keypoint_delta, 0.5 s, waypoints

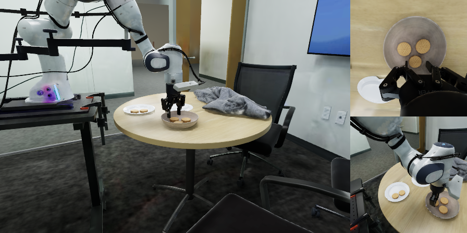R -6 376 1066, 2 100 -1, -75 0 -66, 64. Camera 415, 0 34 94, 100 0 0

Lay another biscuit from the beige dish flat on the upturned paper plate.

R510517500493500501500500507
